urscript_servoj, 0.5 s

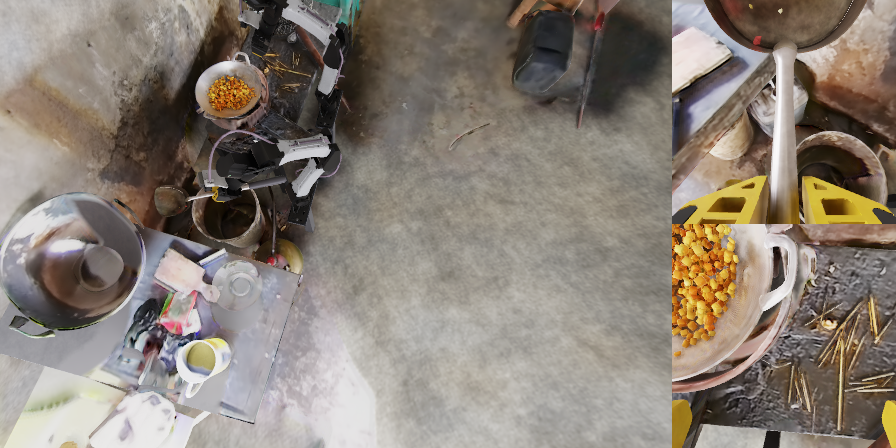R joints -12 78 97 -84 -5 -11, 277 -271 300, 43 0 -90, 1 -100 0, 94. L joints 39 58 86 -64 7 5, 216 383 374, 69 42 -58, 52 -85 0, 16. Camera -253 660 1458, 6 -24 -97, -97 -24 0
servoj([-0.2060, 1.3596, 1.6878, -1.4626, -0.0849, -0.1913]) # right
rq_move(0) # right
servoj([0.6843, 1.0191, 1.4978, -1.1135, 0.1223, 0.0836]) # left
rq_move(212) # left

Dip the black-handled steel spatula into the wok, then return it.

servoj([0.9469, 0.9792, 1.4905, -1.0675, 0.1249, 0.0750]) # left
rq_move(255) # left
